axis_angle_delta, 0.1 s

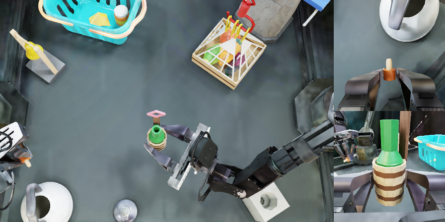R -92 6 144, 49 87 -6, 87 -50 -5, 40. L -125 327 81, -10 -29 -95, -56 81 -18, 18. Camera -242 -14 848, 29 0 -96, 0 -100 0

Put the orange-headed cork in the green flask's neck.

right position: 0.0 0.0 0.0; gripper: 0.0
left position: -0.3 -2.5 1.8; rotation: -0.35 -0.57 -0.74 11.4; gripper: 0.0
